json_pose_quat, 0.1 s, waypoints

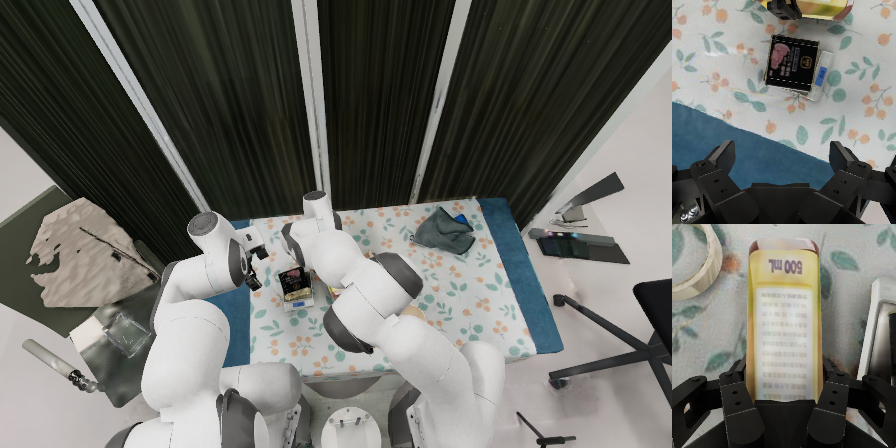R 439 84 27, -32 -13 -94, -39 92 1, 54. L 336 305 226, 9 -11 -99, -87 -50 -2, 85. Camera -116 24 1233, 53 3 -85, 3 -100 -2
{"right": {"position": [0.439, 0.084, 0.027], "rotation": [0.172, 0.198, -0.965, 0.031], "gripper": 0.054}, "left": {"position": [0.336, 0.305, 0.226], "rotation": [0.026, 0.863, -0.500, 0.068], "gripper": 0.085}}

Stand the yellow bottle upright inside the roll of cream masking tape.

{"right": {"rotation": [0.171, 0.201, -0.964, 0.034], "gripper": 0.014}, "left": {"rotation": [0.025, 0.861, -0.504, 0.069]}}
